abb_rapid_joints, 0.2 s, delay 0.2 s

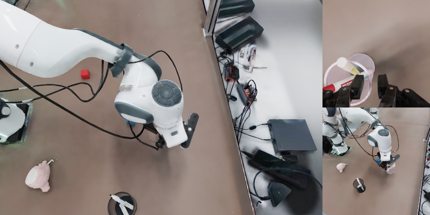R joints -7 38 -7 -91 9 129 8, 683 -139 92, 2 5 -100, -42 -91 -5, 24. Camera 648 -402 863, 3 45 -89, 100 -7 0
MoveAbsJ [-6.7,37.8,-7.1,-91.2,9.0,128.8,7.8], vmax, fine, tool0;
g_MoveTo 24.4;

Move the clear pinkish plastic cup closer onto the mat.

MoveAbsJ [-6.7,37.0,-7.0,-92.7,9.1,129.9,7.4], vmax, fine, tool0;
g_MoveTo 21.7;
